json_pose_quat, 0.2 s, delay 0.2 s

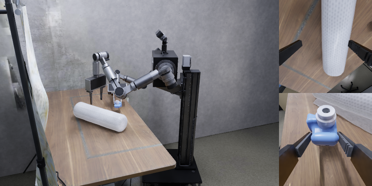R 454 56 79, -7 78 -62, 100 8 0, 49. L 571 331 208, 6 -5 -100, -54 -84 1, 92. Base. Head 0 46. Camera 250 1910 841, 1 -94 -34, -100 -1 0
{"right": {"position": [0.454, 0.056, 0.079], "rotation": [0.322, -0.610, -0.661, -0.295], "gripper": 0.049}, "left": {"position": [0.571, 0.331, 0.208], "rotation": [0.014, 0.958, -0.283, 0.033], "gripper": 0.092}, "base": [0.000, 0.000, 0.000], "head": [0.000, 0.797]}

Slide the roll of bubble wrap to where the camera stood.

{"right": {"position": [0.454, 0.056, 0.062], "rotation": [0.323, -0.609, -0.661, -0.295], "gripper": 0.006}, "left": {"position": [0.570, 0.347, 0.225], "rotation": [0.015, 0.957, -0.287, 0.028]}, "head": [0.000, 0.796]}
